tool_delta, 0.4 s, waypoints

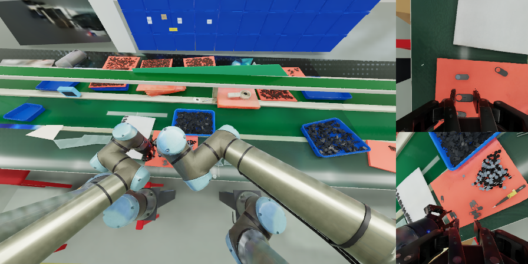R -173 557 160, -34 93 17, 75 37 -54, 30. L -289 701 191, 2 100 -1, 2 1 100, 34. Camera 773, 0 90 44, 100 0 0

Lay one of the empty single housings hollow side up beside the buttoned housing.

R497508498492502497499 L502498515499502500466
